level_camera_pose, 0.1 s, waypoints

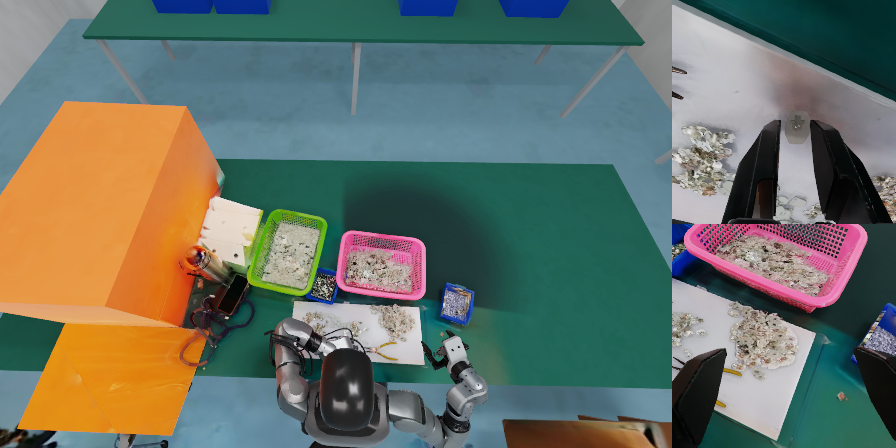R 316 950 87, -28 59 75, 93 0 35, 82. L 25 1150 68, 0 100 -1, -94 -1 -34, 18. Camera 1164, 0 89 46, 100 0 0
R579738272472559575593500535082 L506787267500600499406499466018

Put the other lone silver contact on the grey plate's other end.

R579737272 L507784270500600498404499473018
